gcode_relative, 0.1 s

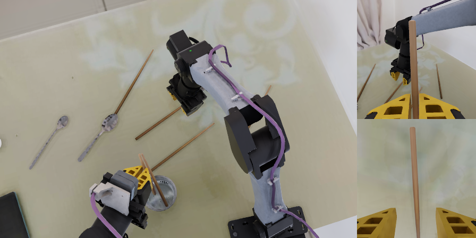R 369 -79 35, -11 21 -97, -91 -42 1, 36. L 161 45 318, 75 -62 -24, -60 -79 16, 3. Camera 51 -4 1060, 26 -5 -96, -20 -98 0

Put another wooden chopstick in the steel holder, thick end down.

T1 G91 G1 X0.9 Y1.5 Z-1.7 A0.1 B-0.3 C0.0 S36.6
T2 G91 G1 X0.0 Y0.0 Z0.0 A0.0 B0.0 C0.0 S0.0
